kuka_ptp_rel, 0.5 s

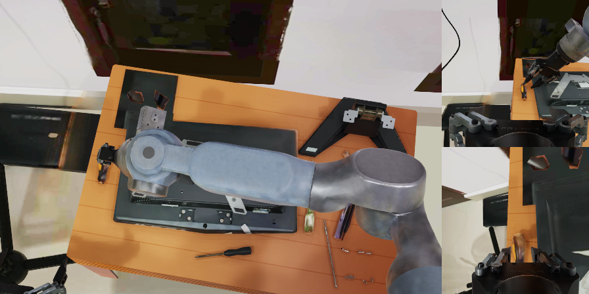R joints -3 86 -56 74 137 1 54, 488 222 36, 28 41 -87, -22 -86 -47, 33. L joints 112 -78 -72 -136 -19 34 40, 292 327 188, 78 -22 -59, -25 -97 4, 103. Camera 153 29 1135, 29 -3 -96, -12 -99 0

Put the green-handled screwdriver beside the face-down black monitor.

R: PTP_REL {A1 2.27, A2 -8.87, A3 2.57, A4 15.97, A5 2.22, A6 3.29, A7 11.15}
R: GRIP(25.6)
